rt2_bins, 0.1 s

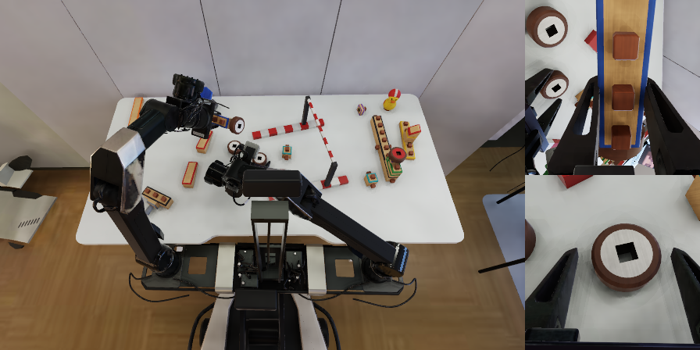R 332 47 23, 81 -31 -50, -36 -93 0, 72. L 379 170 179, 56 -33 -76, 72 -25 64, 31. Camera -173 1 859, 47 3 -88, 3 -100 -2

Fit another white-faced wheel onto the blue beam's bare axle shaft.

0 129 128 128 128 128 128 73 128 128 128 128 128 128 255
